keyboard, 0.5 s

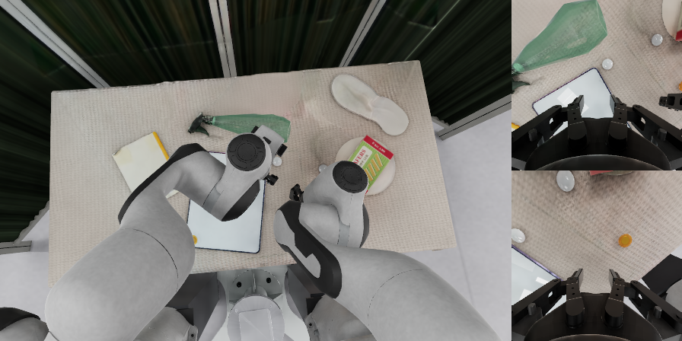R 134 913 41, -14 98 -16, 66 -3 -75, 46. L 0 876 156, 5 100 8, 82 1 -57, 46. Camera 985, 0 98 17, 100 0 0

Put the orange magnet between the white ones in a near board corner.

R> d42 f8 s6 k1 q5 j1 L> d39 f28 w15 q5 l1 x1
